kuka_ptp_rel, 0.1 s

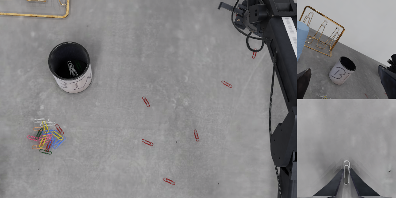R joints 2 146 128 -48 10 24, 587 -305 13, 38 -17 -91, -40 -92 0, 7. L joints 0 3 16 -17 14 -34, 220 254 220, 96 -25 -10, -15 -81 56, 88. Camera 154 -3 868, 27 -6 -96, 0 -100 6

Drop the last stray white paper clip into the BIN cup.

R: PTP_REL {A1 1.15, A2 -2.59, A3 -0.06, A4 -1.97, A5 0.25, A6 -0.45}
R: GRIP(0.0)
